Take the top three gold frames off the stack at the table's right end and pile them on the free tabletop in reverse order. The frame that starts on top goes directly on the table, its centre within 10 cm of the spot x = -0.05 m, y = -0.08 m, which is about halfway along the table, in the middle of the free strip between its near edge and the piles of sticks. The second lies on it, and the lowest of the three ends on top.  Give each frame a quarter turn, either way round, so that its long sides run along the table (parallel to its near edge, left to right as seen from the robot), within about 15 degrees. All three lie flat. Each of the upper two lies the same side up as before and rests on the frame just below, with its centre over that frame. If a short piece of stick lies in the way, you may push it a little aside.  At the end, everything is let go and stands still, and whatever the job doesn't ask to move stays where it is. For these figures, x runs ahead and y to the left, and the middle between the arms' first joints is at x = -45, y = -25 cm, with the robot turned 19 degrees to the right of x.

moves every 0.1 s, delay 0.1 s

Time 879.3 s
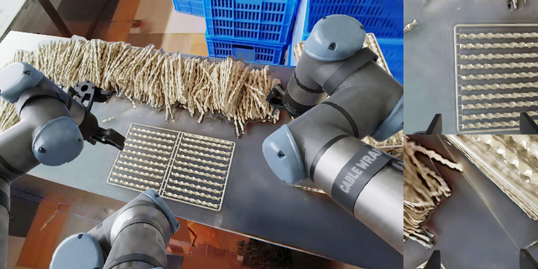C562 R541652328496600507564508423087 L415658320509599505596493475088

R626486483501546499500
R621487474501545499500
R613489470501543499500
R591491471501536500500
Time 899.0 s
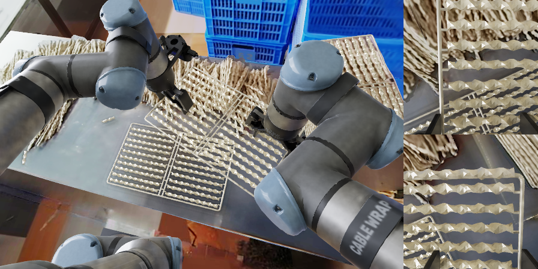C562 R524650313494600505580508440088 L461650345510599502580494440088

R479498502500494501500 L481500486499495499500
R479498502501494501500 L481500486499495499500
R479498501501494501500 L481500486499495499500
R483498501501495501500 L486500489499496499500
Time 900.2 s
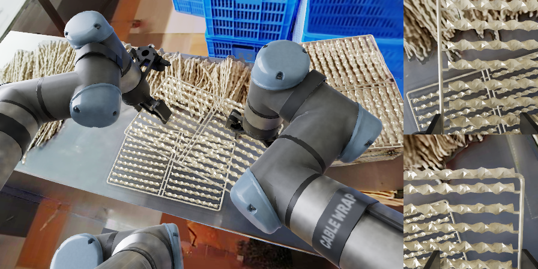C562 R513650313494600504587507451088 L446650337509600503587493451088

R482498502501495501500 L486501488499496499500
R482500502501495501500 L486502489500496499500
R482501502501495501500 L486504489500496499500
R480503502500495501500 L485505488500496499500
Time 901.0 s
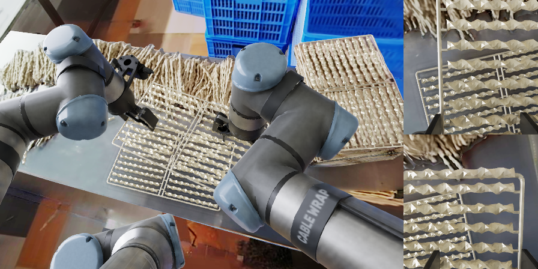C562 R506652313494600503590507458088 L438652332509600504590493457088

R478504501500494502500 L482507486499495499500
R482503501501495502500 L486506489500496499500
R482505501501496501500 L488508490500496499500
R483508501501496501500 L488510490500496499500
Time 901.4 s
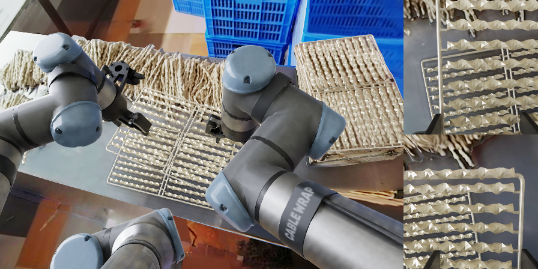C562 R502653313493600503592507462088 L433653329509600504592493461088

R482510502500496501500 L488513490500496499500
R482512502500496501500 L487514490500496499500
R481513502500495501500 L487516490500496499500
R481514501500495501500 L487516490499496499500
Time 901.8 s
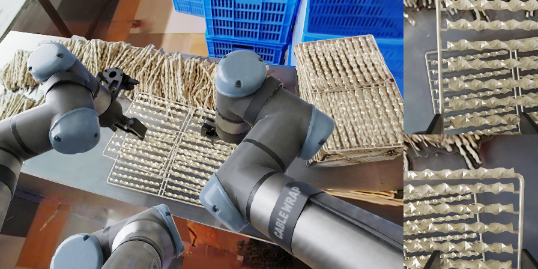C562 R498656313493600503593507465088 L429657326509599504593493465088

R481514501500495501500 L487516490499496499500
R481514501500495501500 L487516490499496499500
R484510501501496501500 L490513492500497499500
R485512501501497501500 L491515492
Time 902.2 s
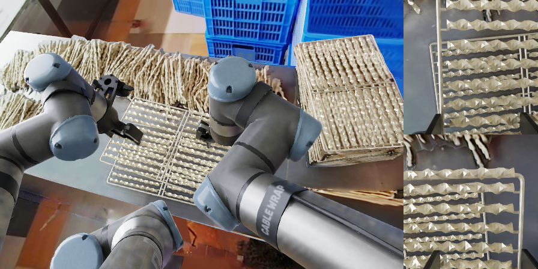C562 R495660313493600502595507468088 L425660324509599504594493468088

R486514501501497501500 L493517493500498499500
R487517501 L494519493500498499500
R488519501500497501500 L494521493499497499500
R488520500500497501500 L494522493
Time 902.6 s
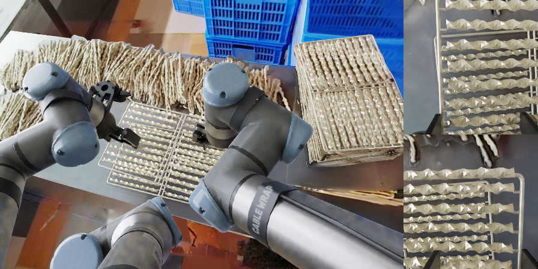C562 R493663314493600503595507470088 L423663323509599505595493469088

R488521500500497501500 L494523493
R487521500500497501500 L494523493499498499500
R487522500500497501500 L494524493500498499500
R489517500 L495519494
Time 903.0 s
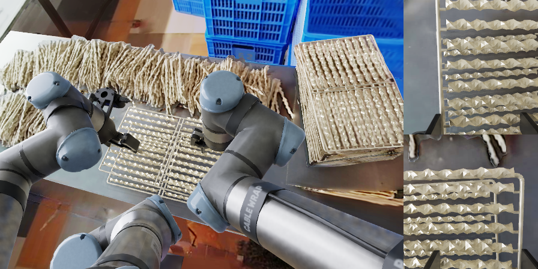C562 R491668314493600502596507472088 L421669322509600505596493471088

R490517500 L497520495
R492518500 L498520496500498499500
R492520500 L499522496
R493522499 L499524496
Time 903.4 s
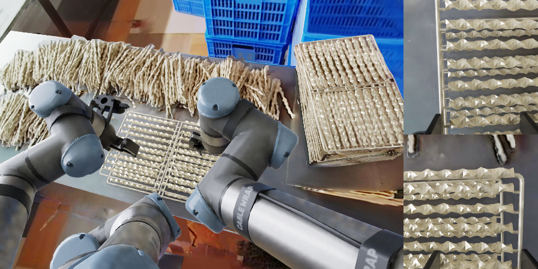C562 R489673314493600502596507473088 L419674320509599505596493473088

R493523499500498501500 L499525496
R493524499 L499525496
R493524499 L499525497
R493524500 L499525497499499499500
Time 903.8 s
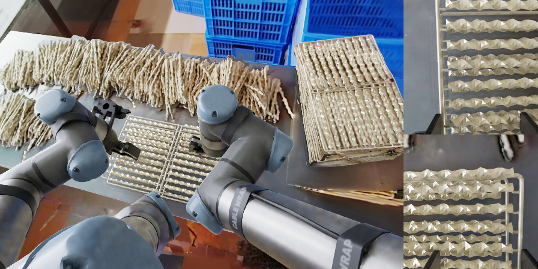C562 R489679314493600502596507474088 L418680320509599505596493474088

R494519499 L500520497
R495516499 L500517498
R496514499 L501515498
R496511499 L501513498
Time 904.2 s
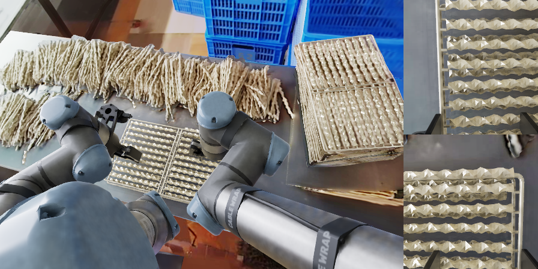C562 R488683314493600502596507475088 L418684320509599505596493474088

R497509499 L502511498
R498507499 L500507499
R500505499 L499504500500500500500
R504503498 L495502501
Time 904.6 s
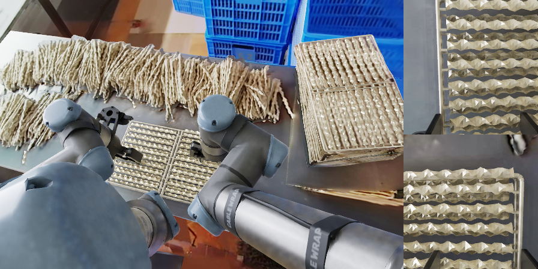C562 R488686314493600502596507475088 L418686319509599505596493475088

R509502497500500500500 L492500502
R509495497 L492493502
R509488497 L492487503
R507482498 L494481503
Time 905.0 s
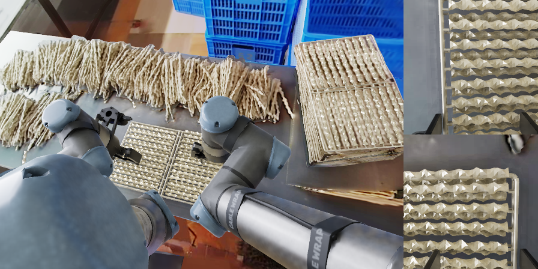C562 R489686313493600502597508475087 L417686319509599505596492474088

R505479498 L495477502
R504477499 L496475502
R502475500 L496474501
R502481500 L497480501
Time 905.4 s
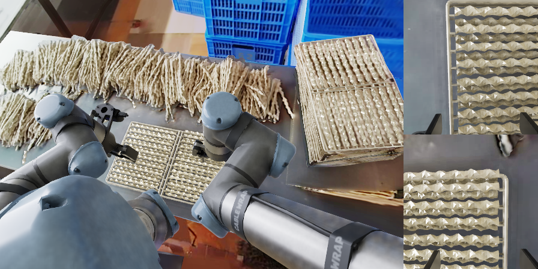C562 R490680313493600502597507475087 L416681320509599505596492474088

R501480500 L498480501
R501480500 L499479501
R500478500 L499478501
R500476500 L499476501
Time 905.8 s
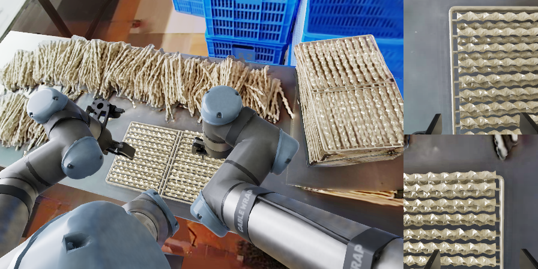C562 R491676313493600502597507475087 L415677320509599505596492474088

R500475501 L499475501
R500475501 L499474501
R500480501 L499479501
R500480500 L499479501
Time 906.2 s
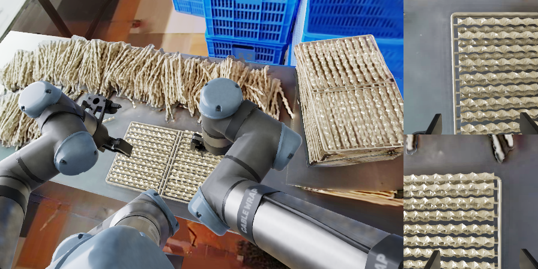C562 R491671313493600502597507475087 L415671320509599505596492474088

R500480500 L499479500
R500478500 L499477500
R500476500 L499476500
R500475500 L499475500
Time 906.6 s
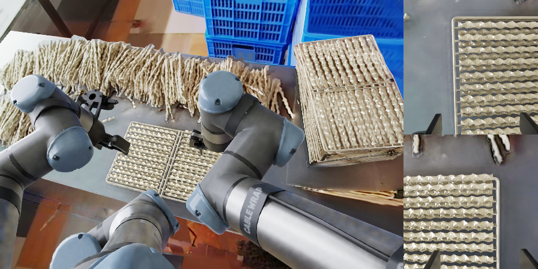C562 R491666313493600502597507475087 L415667320509599505596492474088

R500475500 L499474501
R500481500 L500480501
R500486500 L500485501
R500492500 L500491501
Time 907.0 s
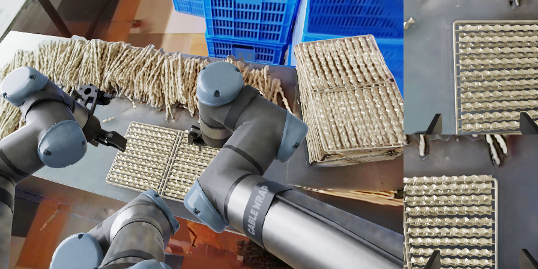C562 R491660313493600502597507475087 L415661320509599505596492474088

R500495500 L500495500
R500497500 L500497500
L499498500
L499498500
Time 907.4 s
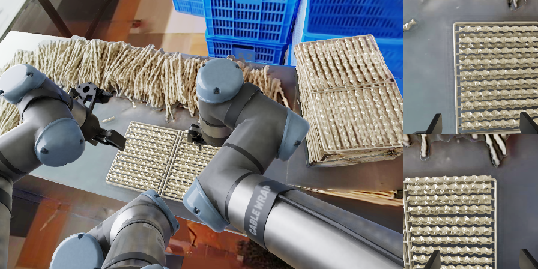C562 R491659313493600502596507475087 L415660320509599505596492474088

hold
hold
hold
hold
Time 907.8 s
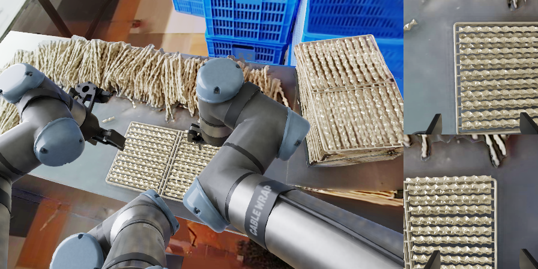C562 R491659313493600502596507475087 L415659320509599505596493475088

hold
R507500504500502500500
R529497514500510500500
R563492528500522499500
R602488539500536499500
R641484542501550499500
R620487533501542499500
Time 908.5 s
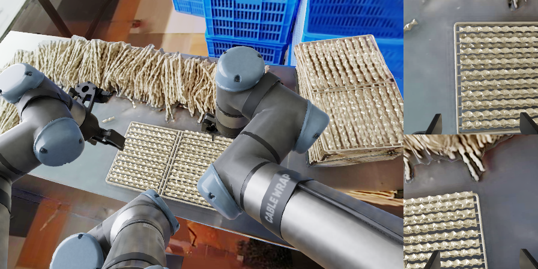C562 R507656321494600504589507456087 L415659320509599505596493475088

R641485525501549500500
R605490514501536500500
R627488507501544500500
R644487496501551500500
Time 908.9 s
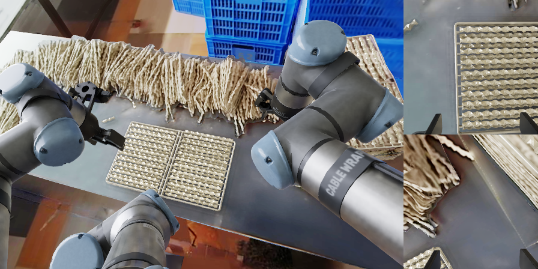C562 R537653328496600507568508427087 L415659320509599505596493474088

R619490493501542500500
R627489483501546500500
R622490473501546499500
R615491468501544499500
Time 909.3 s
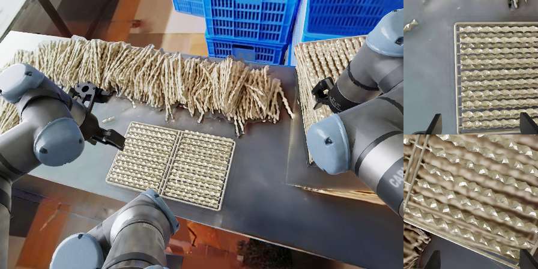C562 R564650327498600509539509408087 L415659320509599505596493475088

R593493470500536499500
R564496477500525500500
R538498485500515500500
R520500491500508500500
